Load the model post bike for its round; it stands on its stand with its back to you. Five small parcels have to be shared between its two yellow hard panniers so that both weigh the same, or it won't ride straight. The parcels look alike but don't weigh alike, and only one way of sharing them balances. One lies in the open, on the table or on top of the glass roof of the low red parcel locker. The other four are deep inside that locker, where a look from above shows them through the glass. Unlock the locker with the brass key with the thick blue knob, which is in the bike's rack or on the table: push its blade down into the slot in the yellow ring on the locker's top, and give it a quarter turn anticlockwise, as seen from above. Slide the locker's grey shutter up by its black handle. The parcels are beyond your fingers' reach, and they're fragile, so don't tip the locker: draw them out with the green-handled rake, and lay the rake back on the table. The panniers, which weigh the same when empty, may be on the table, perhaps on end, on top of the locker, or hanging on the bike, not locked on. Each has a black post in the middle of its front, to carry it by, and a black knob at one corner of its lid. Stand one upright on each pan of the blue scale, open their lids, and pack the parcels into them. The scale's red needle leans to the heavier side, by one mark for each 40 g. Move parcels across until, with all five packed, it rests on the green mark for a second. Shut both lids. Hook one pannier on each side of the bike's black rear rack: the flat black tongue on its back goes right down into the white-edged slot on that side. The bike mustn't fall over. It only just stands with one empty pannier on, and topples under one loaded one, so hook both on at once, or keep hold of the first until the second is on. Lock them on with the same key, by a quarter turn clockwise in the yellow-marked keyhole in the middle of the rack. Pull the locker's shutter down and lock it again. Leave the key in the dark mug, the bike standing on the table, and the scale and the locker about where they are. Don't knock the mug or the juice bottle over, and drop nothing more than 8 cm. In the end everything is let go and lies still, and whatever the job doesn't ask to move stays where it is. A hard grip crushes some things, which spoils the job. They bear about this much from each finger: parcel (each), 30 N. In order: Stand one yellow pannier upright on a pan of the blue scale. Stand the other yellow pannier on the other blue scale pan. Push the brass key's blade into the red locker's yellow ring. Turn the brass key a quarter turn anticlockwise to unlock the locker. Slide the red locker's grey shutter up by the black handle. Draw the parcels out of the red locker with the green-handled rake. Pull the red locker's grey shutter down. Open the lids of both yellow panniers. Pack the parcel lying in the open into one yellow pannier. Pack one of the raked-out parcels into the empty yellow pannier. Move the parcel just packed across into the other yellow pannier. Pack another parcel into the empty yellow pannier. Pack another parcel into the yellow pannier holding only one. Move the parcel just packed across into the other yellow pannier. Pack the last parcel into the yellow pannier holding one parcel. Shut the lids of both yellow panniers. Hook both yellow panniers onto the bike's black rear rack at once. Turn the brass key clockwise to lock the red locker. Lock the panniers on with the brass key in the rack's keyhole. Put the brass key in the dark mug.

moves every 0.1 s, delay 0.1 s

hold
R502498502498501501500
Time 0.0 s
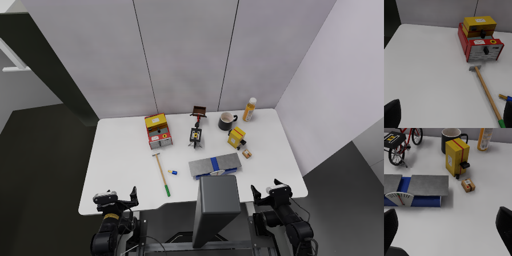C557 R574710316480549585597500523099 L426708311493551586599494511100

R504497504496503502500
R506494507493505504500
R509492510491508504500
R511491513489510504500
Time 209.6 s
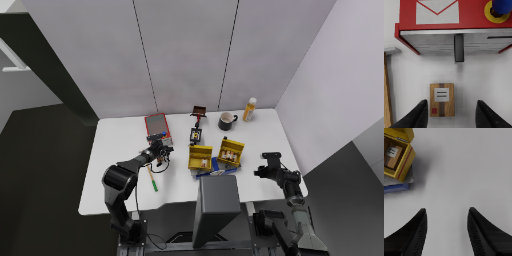C557 R584728339496586551600501506040 L454754374490591539597500524046

L490511499499497500500
L492510499
L494508500
L495505501
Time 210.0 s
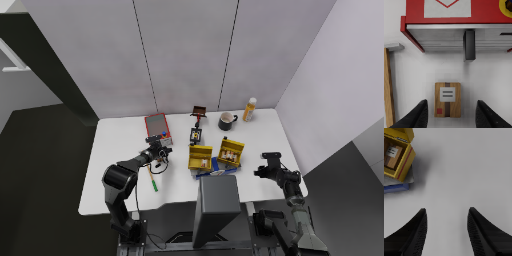C557 R584728339496586551600501506040 L453755374489592539597500526046

L495504501
L495504501
L497504500
L498502500
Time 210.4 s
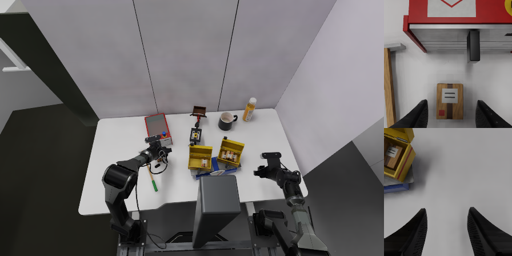C557 R584728339496586551600501506040 L452756374489592538596500527046

hold
hold
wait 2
L500507501
L500514503
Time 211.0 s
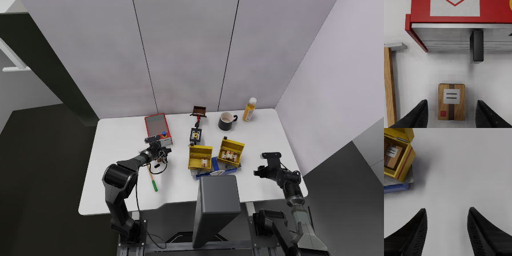C557 R584728339496586551600501506040 L452757374489592538596500527046

L499520504
L499522505
L499521505
L499520504
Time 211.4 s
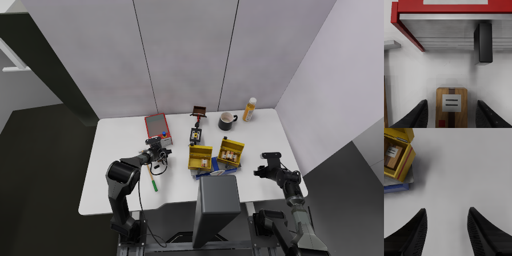C557 R584728339496586551600501506040 L451764375489592538596501527046

L499513503
L500506501
L500502501
hold
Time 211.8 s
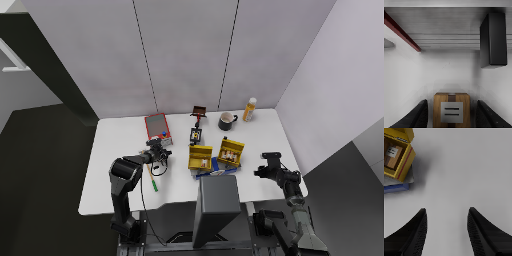C557 R584728339496586551600501506040 L451767376489592538596501527046

L500500500501500500495
L500500500500500500495
L500500500500500500494
L500499500500500500494
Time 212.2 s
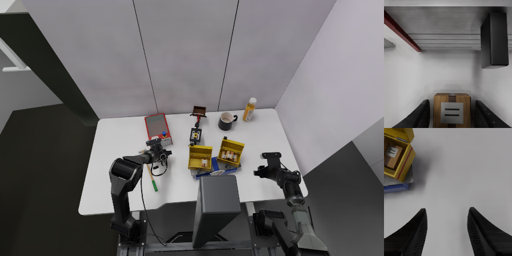C557 R584728339496586551600501506040 L451767376489592539596500527041

L500499500500500500494
L500500500500500500494
L500500500500500500494
L500500500500500500494
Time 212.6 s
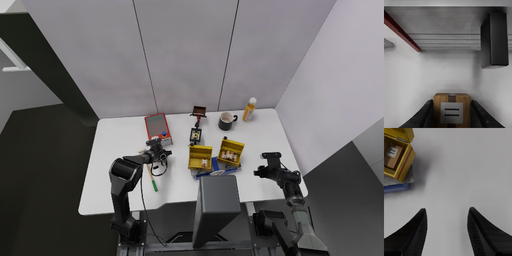C557 R584728339496586551600501506040 L451767376489592539596500527034

L500500500500500500495
L500499500500500500495
L500488500500500500507
L500477500
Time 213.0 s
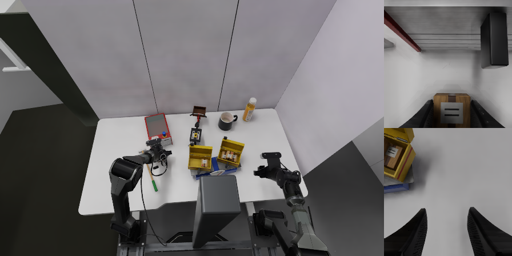C557 R584728339496586551600501506040 L451767376489592538596500527034

L506463489500502500500
L512451481501504500500
L519454474502506500500
L524464468501508500500
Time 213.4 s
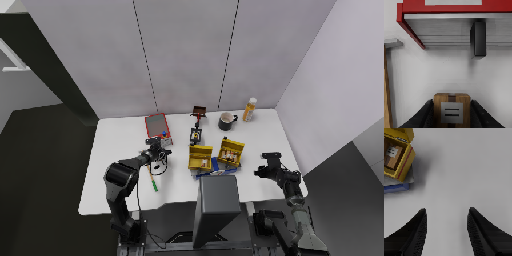C557 R584728339496586551600501506040 L454756371490592539597500524034

L524473465500508500500
L527475470500508500500
L531474475501508500500
L534473479501508500500
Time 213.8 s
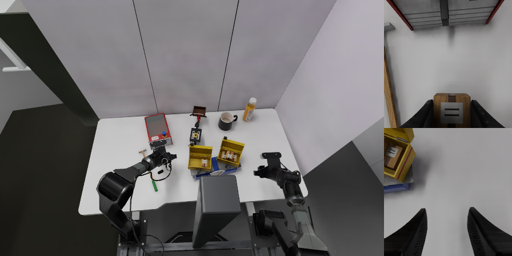C557 R584728339496586551600501506040 L462749361493592538599501515034

L536471483501508500500
L538468487502508499500
L540468489502508499500
L542469492502508499500
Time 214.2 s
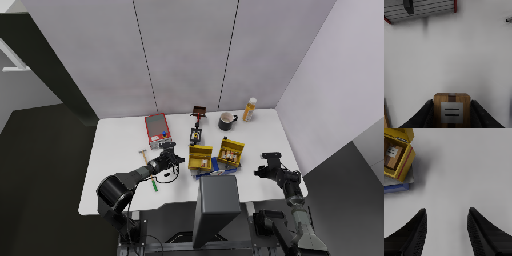C557 R584728339496586551600501506040 L474742356496592539600501506034

L543471495502508499500
L543474497501508499500
L540485500500507500500
L536493502500506500500
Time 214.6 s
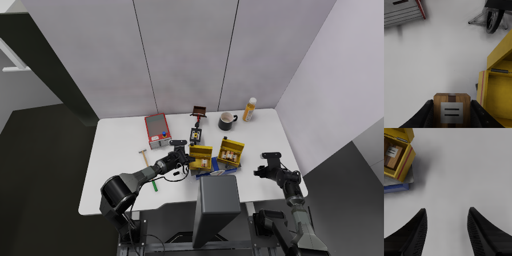C557 R584728339496586551600501506040 L487735356500592540600501498034

L531498504501505500500
L526499504501505500500
L522498504501504499500
L515496503501503499500
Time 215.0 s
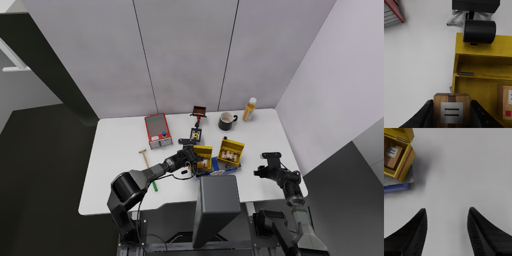C557 R584728339496586551600501506040 L496737358501592539600501494034

L513496502
L513496501
L513497501501502500500
L513497501
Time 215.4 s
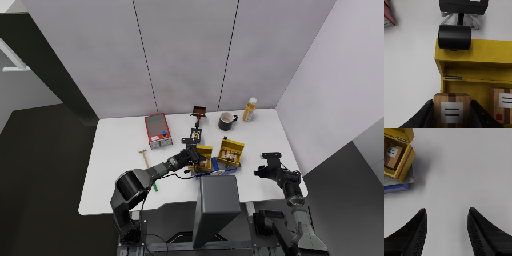C557 R584728339496586551600501506040 L498737358502592539600501492034

L513497502501503499500
L513496502
L510495502
L509494501
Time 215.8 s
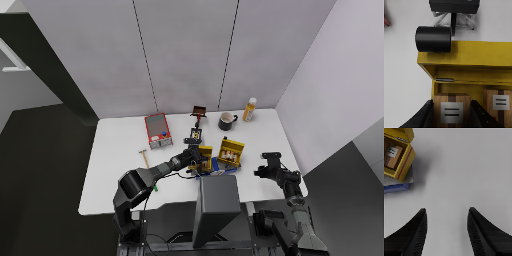C557 R584728339496586551600501506040 L501738359502592539600502491034

L507494500
L507494500
L506494500
L506493500
L505494500
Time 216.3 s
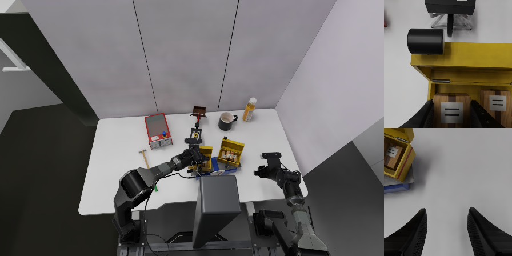C557 R584728339496586551600501506040 L502738359503592539600501490034

L503496500
L500498500
L499499500
hold
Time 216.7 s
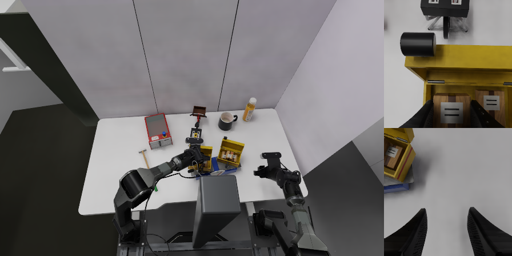C557 R584728339496586551600501506040 L503737359504592540599500490034

L500508501
L500516501
L500523501
L499529501
L499530501
L499528502
